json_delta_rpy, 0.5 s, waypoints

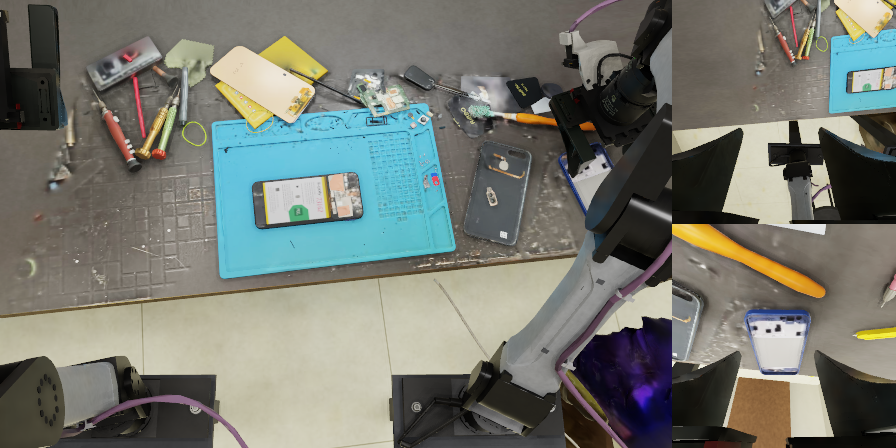R 346 -420 43, -1 1 -100, 35 -94 -1, 87. L 267 280 319, 47 3 -88, 1 -100 -2, 87. Camera -1 0 852, 29 -4 -96, 0 -100 5

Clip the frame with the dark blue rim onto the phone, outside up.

{"right": {"position": {"x": -0.6, "y": -4.5, "z": 7.9}, "rotation": {"roll": -0.8, "pitch": -1.6, "yaw": 0.5}}}
